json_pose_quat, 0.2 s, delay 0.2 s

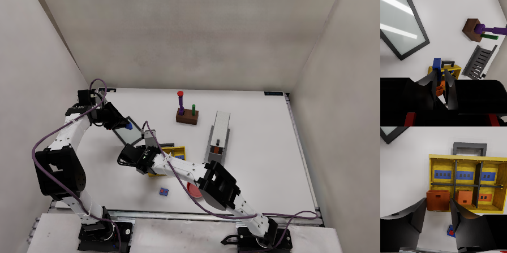R 277 157 84, 64 9 -76, 14 -99 -1, 41. L 421 286 163, 55 -36 -75, 32 -74 59, 14. Camera -127 -36 968, 56 3 -83, 4 -100 -1
{"right": {"position": [0.277, 0.157, 0.084], "rotation": [0.026, -0.936, -0.063, -0.344], "gripper": 0.041}, "left": {"position": [0.421, 0.286, 0.163], "rotation": [0.265, 0.902, 0.249, 0.234], "gripper": 0.014}}

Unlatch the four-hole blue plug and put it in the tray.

{"right": {"position": [0.276, 0.150, 0.077], "rotation": [0.017, -0.941, -0.057, -0.334], "gripper": 0.000}, "left": {"position": [0.422, 0.295, 0.149], "rotation": [0.248, 0.900, 0.269, 0.238], "gripper": 0.000}}
